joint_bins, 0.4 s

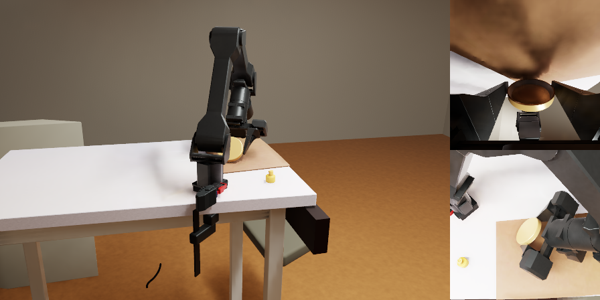R joints 20 123 77 -87 0 0, 200 74 33, -64 -23 -73, 34 -94 0, 74. Camera -785 -574 447, 78 53 -33, 56 -83 0

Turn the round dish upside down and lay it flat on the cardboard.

128 136 135 129 128 128 209
